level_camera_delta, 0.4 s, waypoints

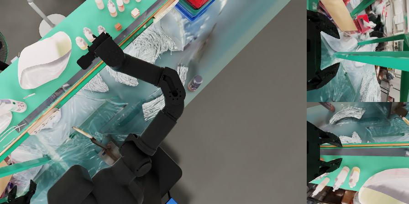R -256 912 421, -19 93 32, -66 -36 65, 47. L -816 1234 -296, -30 57 77, 93 0 36, 95. Camera 1468, 0 99 16, 100 0 0

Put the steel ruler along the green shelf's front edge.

R504494496500500500503
